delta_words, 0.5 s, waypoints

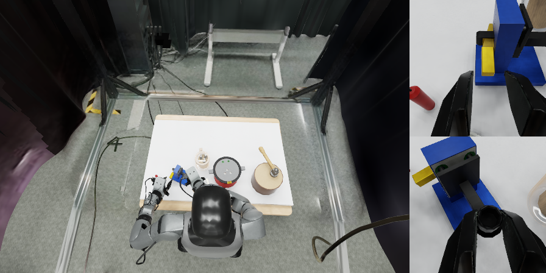R -82 1126 415, -44 62 65, 83 0 56, 21. L -193 1135 397, 38 42 82, 91 0 -42, 29. Camera 1224, 0 87 50, 100 0 0

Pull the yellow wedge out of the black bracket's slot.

R right 0 close 21 L right 6 down 13 away 14 tipaway 1 tipright 1 open 1
